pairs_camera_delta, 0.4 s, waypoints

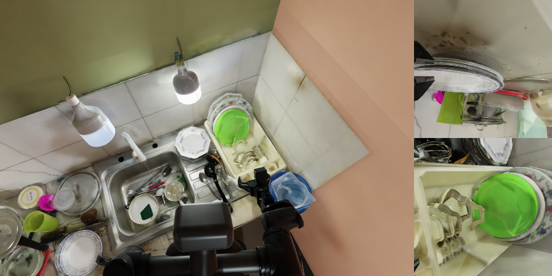R 207 174 1076, -15 -43 89, 98 -19 7, 107. L -476 546 1015, -89 -7 44, -36 -46 -81, 16. Camera 1194, -2 -47 -88

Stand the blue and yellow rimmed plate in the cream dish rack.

L: position x=-14 y=-2 z=+7 rotation rx=-0.2 ry=-0.1 rz=-0.1 grip=+1
